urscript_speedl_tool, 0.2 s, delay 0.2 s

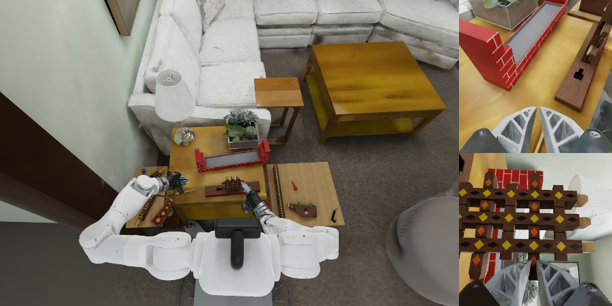R 63 1261 525, -54 -2 84, 0 -100 -3, 12. L -250 1245 532, 59 69 42, 59 0 -81, 4. Camera 1389, -1 87 50, 100 1 0

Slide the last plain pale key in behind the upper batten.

speedl(in_tool([0.000, 0.000, 0.000, 0.00, 0.00, 0.00]), a=5) # right
rq_move(255) # right
speedl(in_tool([-0.139, -0.024, 0.004, -0.25, -0.28, 0.38]), a=5) # left
rq_move(213) # left
